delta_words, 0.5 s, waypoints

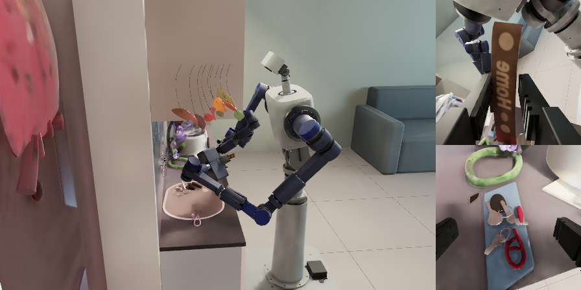R -16 795 2059, -79 60 14, 17 -1 99, 75. L 42 679 1670, 60 5 80, 45 80 -39, 20. Camera 871, 0 34 94, 100 0 0

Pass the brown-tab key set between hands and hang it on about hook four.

R right 0 open 1 L left 13 up 27 near 27 tipaway 18 ccw 4 tipleft 3 close 20
